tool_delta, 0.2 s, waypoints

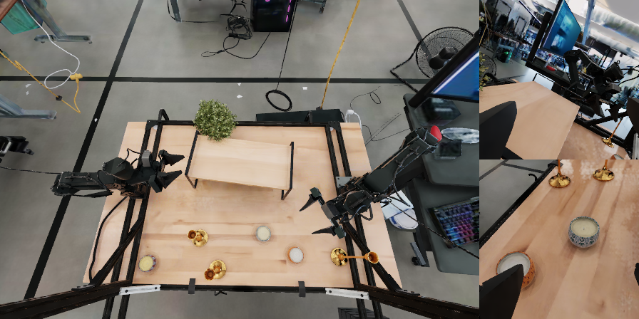R 244 777 114, -76 55 -34, -40 1 92, 80. L -213 686 293, 96 -16 21, 11 -46 -88, 80. Camera 928, 0 91 42, 100 0 0

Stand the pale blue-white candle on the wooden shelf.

R492486514505491496500
